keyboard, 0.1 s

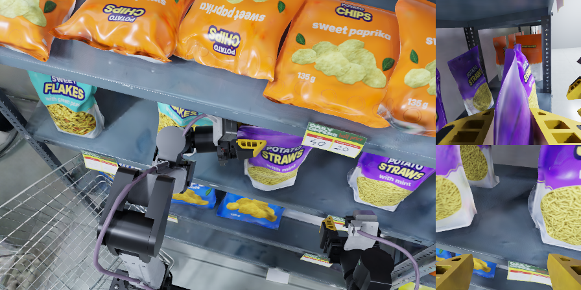R 276 926 276, 3 39 92, 100 0 -3, 58. L 87 802 421, 99 -12 0, 2 10 -99, 23. Camera 1059, 0 89 45, 100 0 0

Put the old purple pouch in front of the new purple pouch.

L> d1 f3 w2 x23
